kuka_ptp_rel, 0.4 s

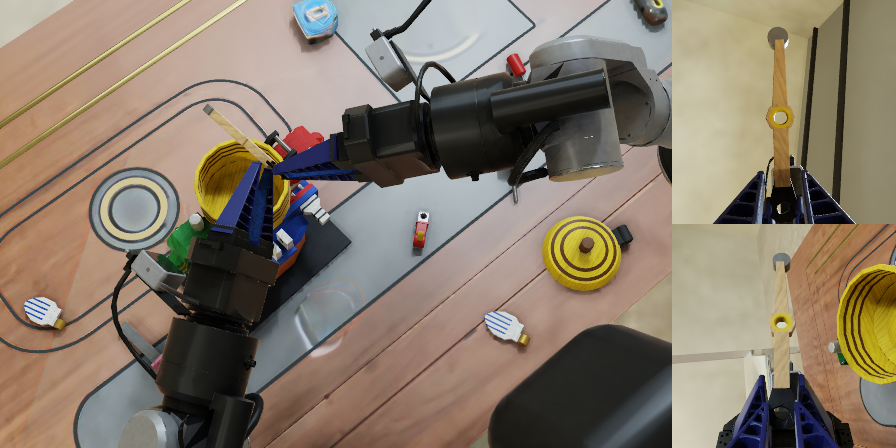R joints -65 -59 16 -119 -78 59 9, 457 -9 348, 60 72 -35, -12 -35 -93, 17. L joints -41 59 -29 -120 15 3 -72, 474 13 338, 61 -76 21, 14 36 92, 25. Camera 142 183 1201, 26 -21 -94, -63 -78 0

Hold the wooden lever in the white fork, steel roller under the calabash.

R: GRIP(0.0)
L: PTP_REL {A1 -2.52, A2 -1.40, A3 -1.42, A4 1.58, A5 0.01, A6 0.87, A7 0.12}
